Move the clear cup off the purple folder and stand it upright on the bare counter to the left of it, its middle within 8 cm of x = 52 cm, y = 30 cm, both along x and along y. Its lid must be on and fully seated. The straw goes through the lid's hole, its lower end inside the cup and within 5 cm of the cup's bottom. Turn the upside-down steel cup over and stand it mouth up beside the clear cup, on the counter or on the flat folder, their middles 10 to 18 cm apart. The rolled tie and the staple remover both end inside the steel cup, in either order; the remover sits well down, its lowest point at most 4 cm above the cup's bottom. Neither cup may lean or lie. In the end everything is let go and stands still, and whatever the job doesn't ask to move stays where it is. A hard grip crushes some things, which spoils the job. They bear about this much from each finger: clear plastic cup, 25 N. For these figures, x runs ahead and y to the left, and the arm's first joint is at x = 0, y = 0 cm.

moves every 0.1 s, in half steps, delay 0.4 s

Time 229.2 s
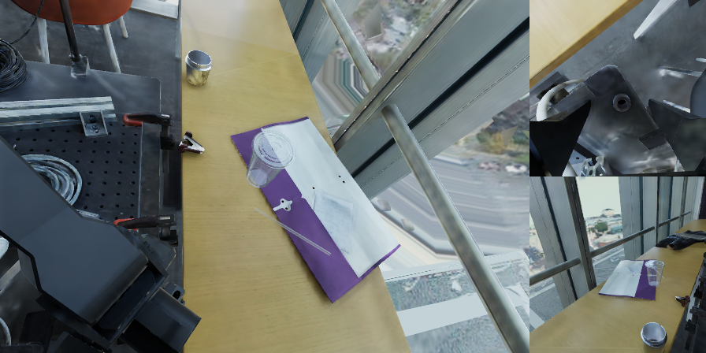C552 R483627265500600500460500408086

R500498500500500500460
R498502502500500500472
R500500500500500500478
R500500498500500500481
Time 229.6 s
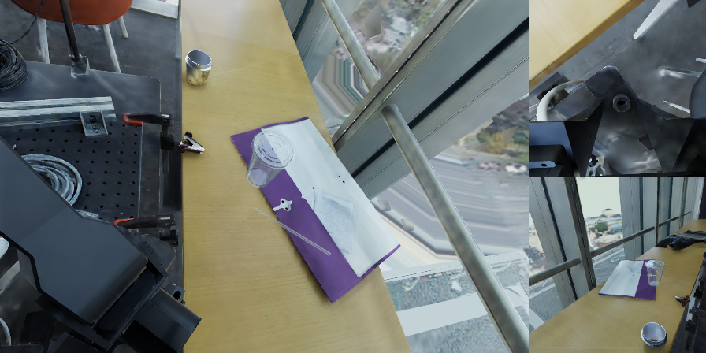C552 R484627265501600500460500408039

R502500500500500500481
R500500500500500500481
R498456500
R496414502
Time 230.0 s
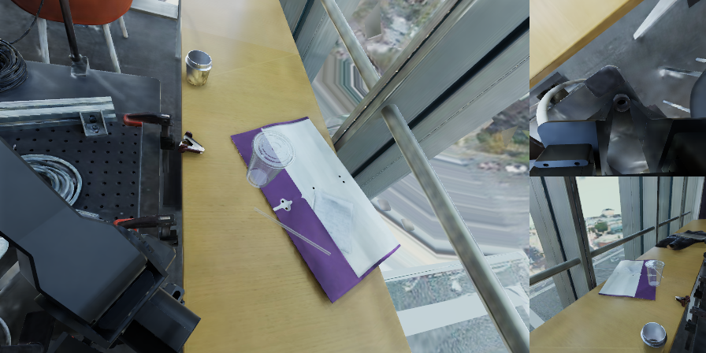C552 R484627265501600500460500408020

R498388502
R498390504
R500434502
R498478500
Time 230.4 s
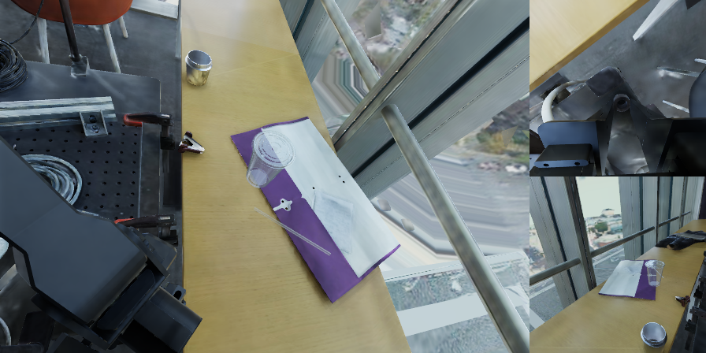C552 R484622264501600499460500409020

hold
hold
hold
R505500507
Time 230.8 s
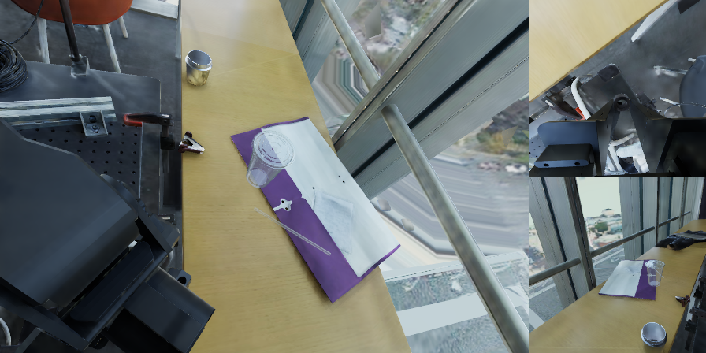C552 R483604265501600500460500409020

R520498520498492500490
R544498543498484498490
R563496567497476494490
R579494593497472492490
R586496620497466492490
R589496644497460490490
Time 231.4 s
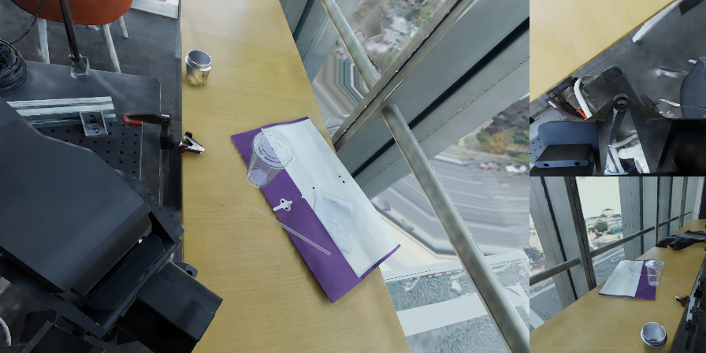C552 R486605267501600499462500407020

R585494668499456488490
R574492693499454488490
R558492713501452486490
R538492727501450486490
